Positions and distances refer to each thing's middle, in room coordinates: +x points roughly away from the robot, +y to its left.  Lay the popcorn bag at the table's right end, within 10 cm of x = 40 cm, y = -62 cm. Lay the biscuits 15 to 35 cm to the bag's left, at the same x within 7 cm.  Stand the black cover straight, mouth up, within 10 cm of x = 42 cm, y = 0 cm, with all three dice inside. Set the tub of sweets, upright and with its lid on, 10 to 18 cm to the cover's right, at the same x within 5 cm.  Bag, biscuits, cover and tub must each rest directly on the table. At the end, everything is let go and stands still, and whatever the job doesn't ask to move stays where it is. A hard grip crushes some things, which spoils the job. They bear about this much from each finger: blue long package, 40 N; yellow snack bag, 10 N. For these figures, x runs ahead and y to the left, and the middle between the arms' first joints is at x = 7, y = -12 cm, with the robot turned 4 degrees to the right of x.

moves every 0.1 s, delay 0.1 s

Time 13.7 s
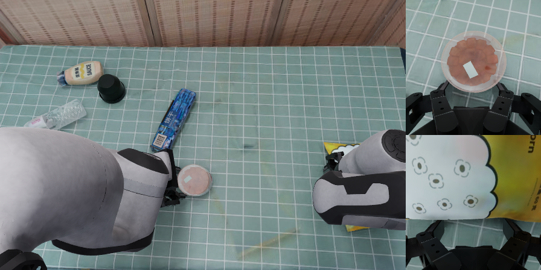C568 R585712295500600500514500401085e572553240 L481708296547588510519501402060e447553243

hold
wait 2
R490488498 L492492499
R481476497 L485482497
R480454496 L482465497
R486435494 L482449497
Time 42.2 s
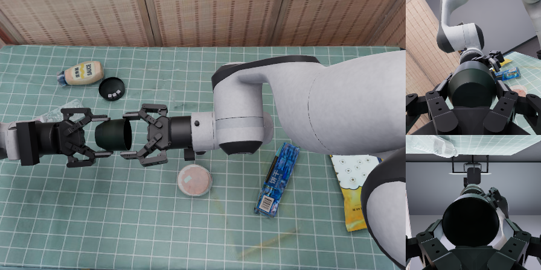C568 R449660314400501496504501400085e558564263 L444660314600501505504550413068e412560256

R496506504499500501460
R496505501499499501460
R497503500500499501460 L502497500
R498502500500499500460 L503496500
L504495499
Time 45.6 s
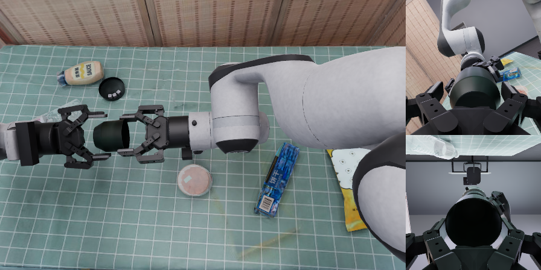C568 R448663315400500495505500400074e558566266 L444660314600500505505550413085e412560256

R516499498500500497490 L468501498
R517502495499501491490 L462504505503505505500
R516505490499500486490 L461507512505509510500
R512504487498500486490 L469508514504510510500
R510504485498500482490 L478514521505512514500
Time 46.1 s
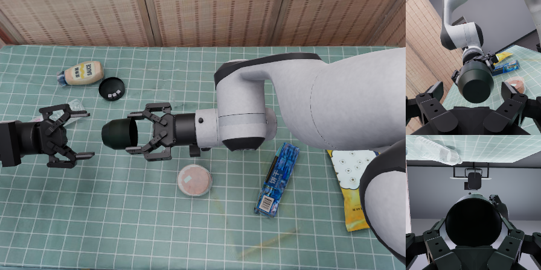C568 R452664317400507496504502400074e558564264 L433659315600506508503553415085e410560255

R507506483499500479490 L486520526505514518500
R504509481499500475490 L491524530506516521500
R502510479499499473490 L496525534507517523500
R502510478499500473490 L497525535507517524500
R502510479499500473490 L496525535507517524500
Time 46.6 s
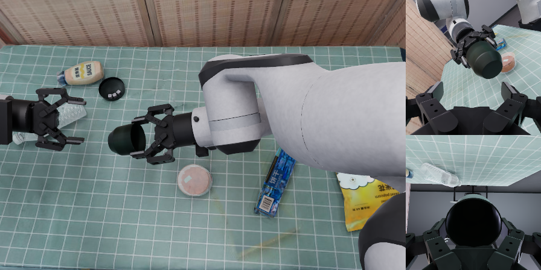C568 R454668314405532496505502400074e553557254 L427663325596530499481559422085e412560256

R504510480499501473490 L495524535507517524500
R505511481499501474490 L494523535507516524500
R505512481499502474490 L493523536507515525460
R505513481499502474490 L493524536507515525460
R506513481499502474490 L494524536506515525460
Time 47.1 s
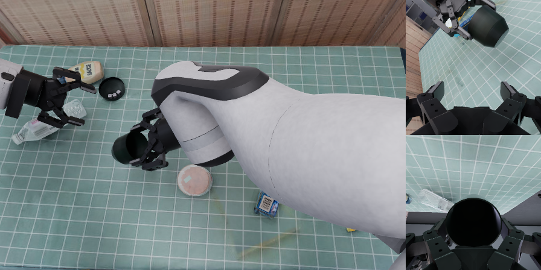C568 R454672310421561496507502400074e546553244 L426669337581558491452557434075e418560258

R506513481500503474490 L494523537506514525460
R506513482500503475490 L494523538506514525467
R506514482500503475490 L494524539505513525480
R507514482500503475490 L494524540505512525493
R508515483501504475490 L494524541505512525500
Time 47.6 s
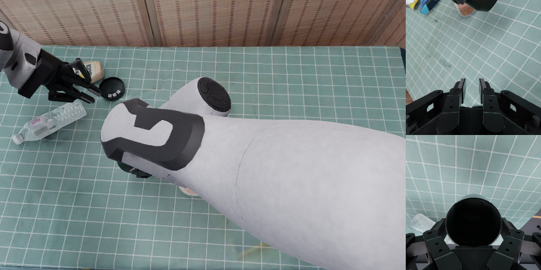C568 R454677306445583496508501400074e543552240 L424675349558581490427546450021e423560260

R509517484501504475490 L494524541505512526500
R509518485501504476490 L494524542506512526500
R508521485501504476490 L495525543506511526500
R507524484500504477490 L495527543506511526500
R504529485498504478490 L494534541506510525500
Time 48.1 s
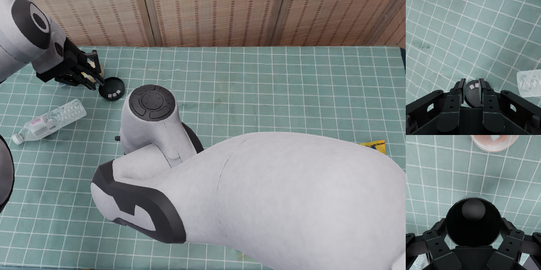C568 R456682302475597501508503400074e539553240 L422681362529596494409525466021e429563264

R501531488497503481490 L493538538505509523500
R498530492497503484490 L494538533504507519500
R497530496497503489490 L494537525502505514500
R498528498497504493490 L495533520500503510500
R499526498497503495490 L495529515500502508500
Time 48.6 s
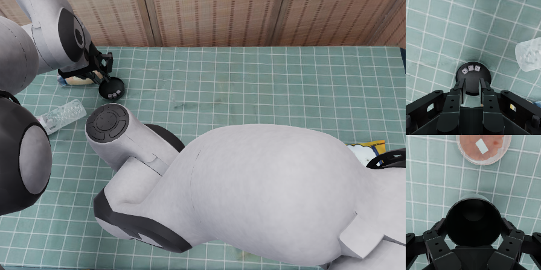C568 R457690299495600502508503400074e535556244 L421691371508600500403508476021e434568270

R500522498498503496490 L495525514499501507500e501518518
R499518498498503497490 L497521513499501506500e501516516
R497515497498503498490 L499519512499500505500
R497514497499503498490 L500518513500500504500
R497514498499503498490 L500518512500500504500
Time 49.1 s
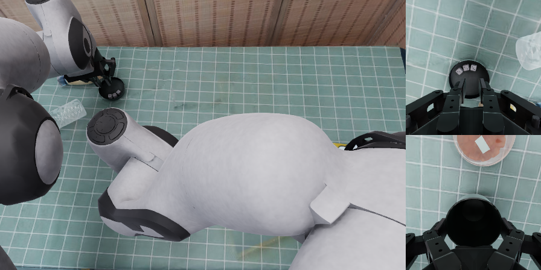C568 R458696299498600501508501400074e532558249 L420697372504600500403504478021e434571273

R497514498499504498490 L500519512499501504500
R496513498499503499490 L501517511499501503500
R496511498499503499490 L501515511499500503500
R496508498499503499490 L501512511499500503500
R496507498500503500490 L501510511
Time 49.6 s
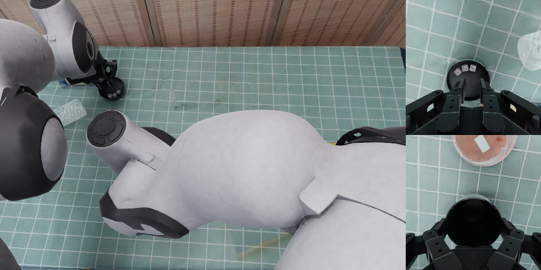C568 R458699299500600500508500400074e531560250 L420700372503600501402503478021e435572275

R496506498500503500490 L501509511
R497506498500503500490 L501509511
R497506498 L501509509
R498504499 L500508507
R498502500 L499505503
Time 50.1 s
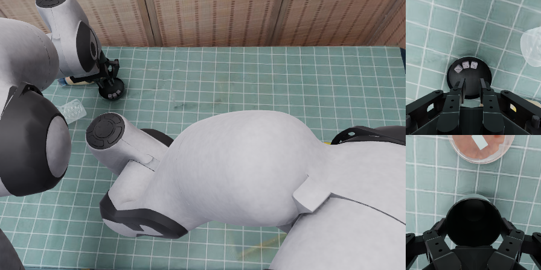C568 R457700298500600501506501400074e531560250 L420702374501600500402501478021e435574276

L499501501
L500497499
L500495497
L501495496
L501496496
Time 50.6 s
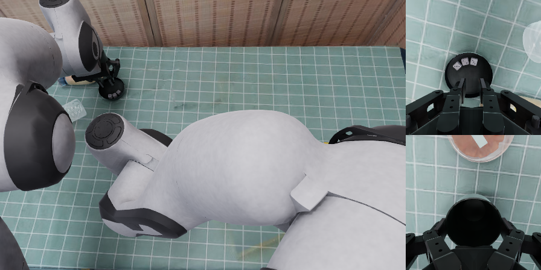C568 R457700298500600501505501400074e530560251 L420703376500600500402500478021e435576278

L501496496
L501496496
L501496497
L501496497
L501497497
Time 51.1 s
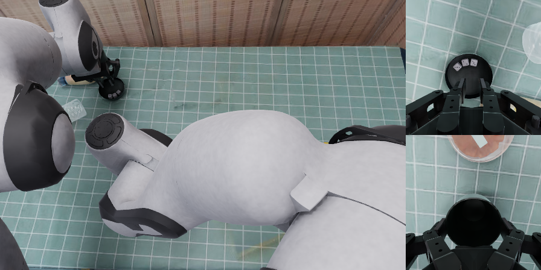C568 R457700298500600501505501400074e530560251 L420703375500600500402500478021e435576278

L501499497
L500500497
L500501497
L500501497
L500501497
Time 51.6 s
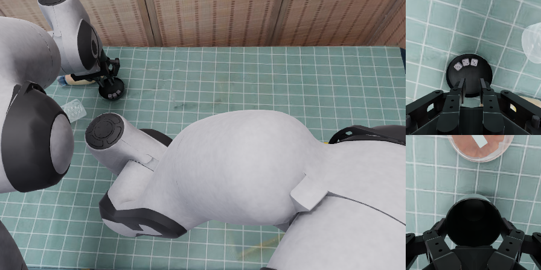C568 R457700298500600501505501400074e530560251 L420702375500600500402500478021e435575277

hold
hold
hold
hold
hold
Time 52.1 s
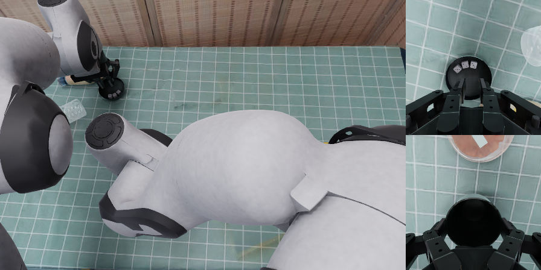C568 R457700298500600501505501400074e530560251 L420702374500600499403500478021e435575277

hold
hold
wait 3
R500501500500500500514 L499507500
R500501500500500500512 L498513498
R500501500500500500512 L498517498
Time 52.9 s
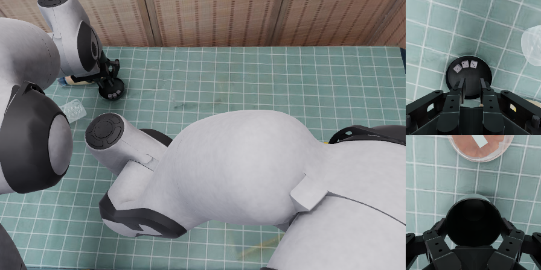C568 R457700298500600501505501400075e530560251 L420702374500600500403500478021e435575277

R501501500500500500508 L499519499
R501483501 L499517500
R502464502 L499515500
R502461502 L499512502
R514453498 L499510503
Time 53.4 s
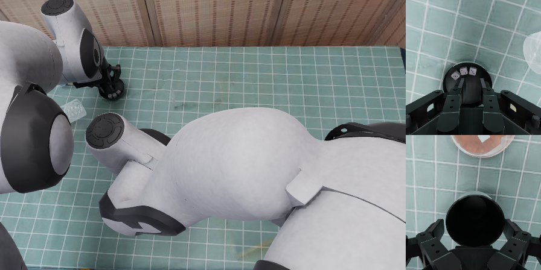C568 R455700299499600501505501400085e530561251 L420706372500600500402500478021e435575277

R525449494 L499508504
R535446493 L499508505
R533456491 L498507505
R543464488 L498507505
R549471484 L498507505
